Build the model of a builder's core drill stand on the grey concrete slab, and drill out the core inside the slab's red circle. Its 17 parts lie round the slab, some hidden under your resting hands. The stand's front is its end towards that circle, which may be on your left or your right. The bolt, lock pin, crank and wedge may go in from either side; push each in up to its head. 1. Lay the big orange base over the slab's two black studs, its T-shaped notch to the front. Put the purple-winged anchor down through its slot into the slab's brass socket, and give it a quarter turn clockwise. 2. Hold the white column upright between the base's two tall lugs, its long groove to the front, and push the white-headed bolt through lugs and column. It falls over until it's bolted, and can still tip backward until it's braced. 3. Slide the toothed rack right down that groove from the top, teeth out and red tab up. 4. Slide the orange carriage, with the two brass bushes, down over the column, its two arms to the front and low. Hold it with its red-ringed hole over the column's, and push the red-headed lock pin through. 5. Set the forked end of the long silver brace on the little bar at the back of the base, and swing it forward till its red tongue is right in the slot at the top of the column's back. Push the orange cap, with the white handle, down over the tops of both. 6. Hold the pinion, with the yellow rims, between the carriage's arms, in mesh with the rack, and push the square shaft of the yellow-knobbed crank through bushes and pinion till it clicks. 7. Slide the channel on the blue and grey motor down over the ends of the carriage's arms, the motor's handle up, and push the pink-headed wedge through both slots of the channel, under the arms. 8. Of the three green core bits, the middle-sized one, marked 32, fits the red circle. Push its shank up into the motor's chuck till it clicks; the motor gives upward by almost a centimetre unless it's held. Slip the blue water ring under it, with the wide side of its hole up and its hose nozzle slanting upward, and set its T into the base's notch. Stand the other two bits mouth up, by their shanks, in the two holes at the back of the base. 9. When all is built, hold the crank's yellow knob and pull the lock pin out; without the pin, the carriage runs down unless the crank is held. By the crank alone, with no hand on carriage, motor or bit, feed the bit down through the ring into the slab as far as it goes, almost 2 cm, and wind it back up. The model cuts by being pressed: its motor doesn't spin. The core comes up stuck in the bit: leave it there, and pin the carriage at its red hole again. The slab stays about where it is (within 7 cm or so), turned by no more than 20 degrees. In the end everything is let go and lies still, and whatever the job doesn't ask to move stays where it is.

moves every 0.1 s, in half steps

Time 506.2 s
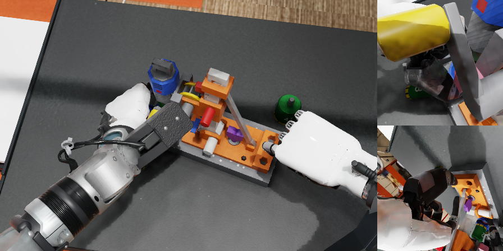C566 R537668312480593530418467548025e561609251 L493681337554581523539500408055e454630270

L504500499
L497492494
L490482487
L485474484
L486468486
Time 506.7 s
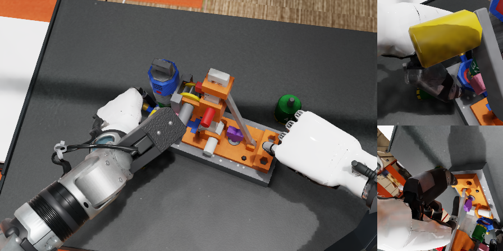C566 R537668312480593530418467548025e561609251 L489680334552583522539500408056e450630269

L494462489505502495500
L490462487503502495500
L482468487
L480466487
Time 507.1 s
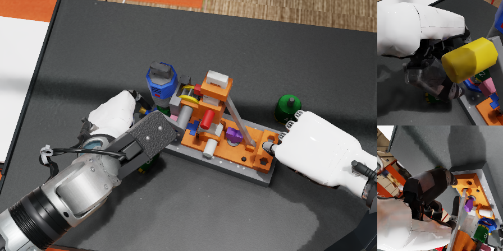C566 R537668312480593530418467548025e561609251 L487677330553582520538498407058e445631267

L492468499505498495500
L497472509505498495500
L511472514509500494500
L513472516509502494500
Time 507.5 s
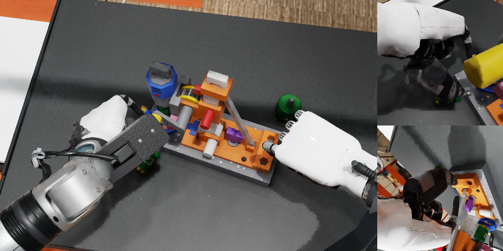C566 R537668312480593530418467548025e561609251 L484677328551584519539497408058e443631266

L515472518511502494500
L515472518509502492500
L513476516509500494500
L510482511505500495500
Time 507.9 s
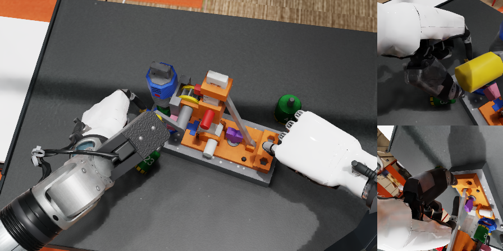C566 R537668312480593530418467548025e561609251 L486674330553582522539499408058e443631266

L505490505
L503496504
L500498502
hold
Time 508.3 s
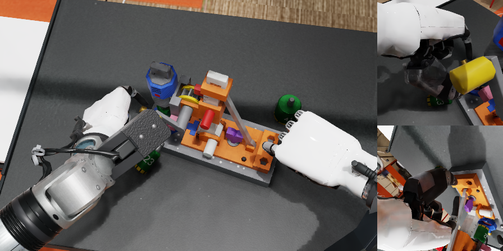C566 R537668312480593530418467548025e561609251 L486673330554581523539500408058e443630267

hold
hold
hold
R470504501512496496516 L480492491
R441508502523494492516 L465482484
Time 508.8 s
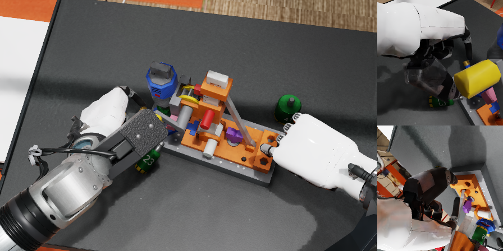C566 R535670311482593532417468546033e562610249 L484673330554581523539500408058e441630266

R434500505527492493510 L465480484
R426494508529494493505 L461472486
R427500502529496489500 L449464488500502498500
R420508495528496487500 L436456490
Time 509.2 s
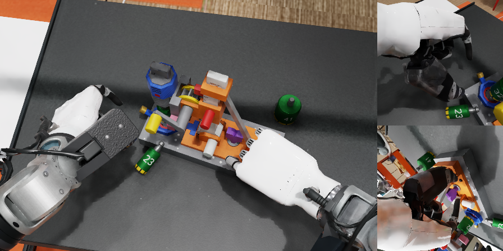C566 R523672309485589544414467539037e563613244 L475668328553582523539500408058e433627264

R423500499528498487500 L439452488
R429498500526498486500 L439452488
R434500495524500486500 L435450488
R452500494517498491500 L461464494
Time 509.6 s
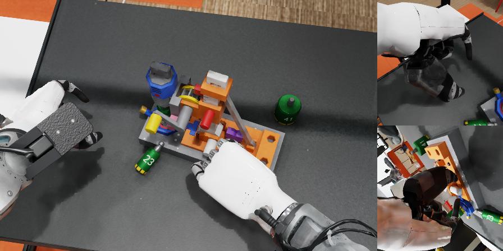C566 R512673308492583555412468535037e561619243 L463660326553582522539499408058e424622260

R442500495518500489500 L484478499
R429502498520502485500 L498492500
R437500498518502487500 L494498501
R435496501518502485500 L492500501
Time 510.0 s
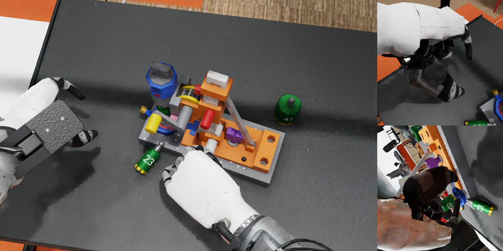C566 R504674309500579562410473535037e556625244 L463658326555581522538499407058e423620260

R432498503517506481500 L494500501
R427498500516504485500 L492500501
R432496507516506485500 L494500501
R441496514515508483500 L496500501
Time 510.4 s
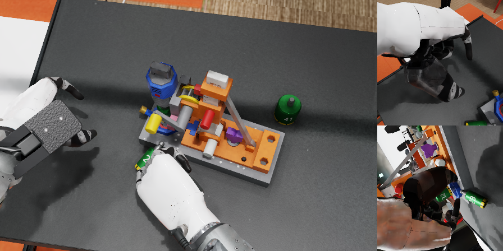C566 R493676310511574566410479538037e548630247 L463658326555581522538499408058e422620259

R441494514514506486500e441510536
R452498514510504488500e449502535
R462506512507502493500
R469514509503504495500
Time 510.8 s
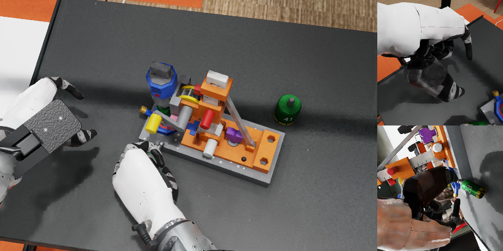C566 R487677313519570569410484541037e539632252 L463658326555581522539499408058e422620259

R473508509505502495500
R477498506506500497500
R483498505506496499500e485492517
R485498505506494501500e487490516
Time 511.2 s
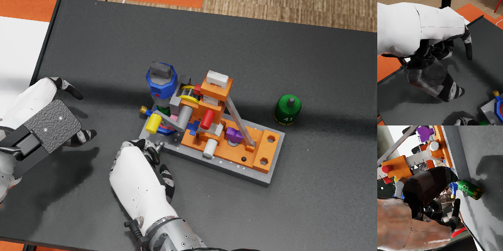C566 R486678315523568569411486543037e535632253 L462658326555581522539499408058e422620259

R482506503502494502500
R482510499
R482506501
R482500501504496501500
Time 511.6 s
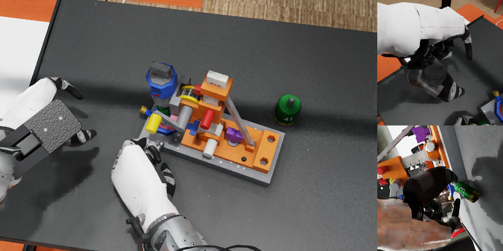C566 R486681316523568569411486544037e533632254 L462658326555581522539499408058e422620259

R481496497504496501500
R481494495503496504500
R481494493502494502500
R481494493502494502500
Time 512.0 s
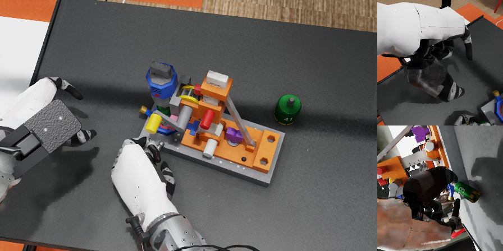C566 R486681317523568569411486544037e533632254 L462658326555581522539499408058e422620259

R483494493502494502500
R485494492502494502500
R487496494
R493498497
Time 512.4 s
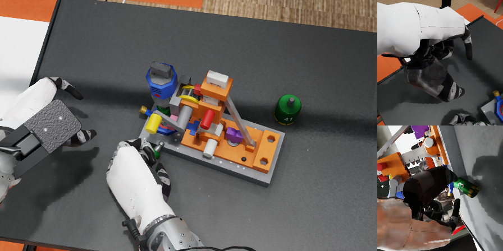C566 R484680316521568570410485542037e532632254 L462658326555581522539499408058e422620259

hold
hold
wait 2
R501510504
R501520508
